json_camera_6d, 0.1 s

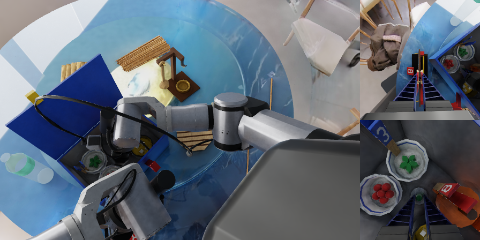R -223 127 828, -38 44 81, -5 -89 46, 24. L -180 271 623, -42 47 78, -23 -88 41, 15. Camera 825, 0 -46 -89
{"right": {"position": [-0.223, 0.127, 0.828], "rotation": [-0.925, -0.132, -0.357, -0.051, -0.887, 0.459], "gripper": 0.024}, "left": {"position": [-0.180, 0.271, 0.623], "rotation": [-0.879, 0.004, -0.477, -0.228, -0.882, 0.412], "gripper": 0.015}}

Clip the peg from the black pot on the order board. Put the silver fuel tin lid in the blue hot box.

{"right": {"position": [-0.218, 0.122, 0.817], "rotation": [-0.926, -0.130, -0.354, -0.051, -0.887, 0.460], "gripper": 0.024}, "left": {"position": [-0.180, 0.271, 0.623], "rotation": [-0.880, 0.005, -0.476, -0.228, -0.882, 0.413], "gripper": 0.034}}
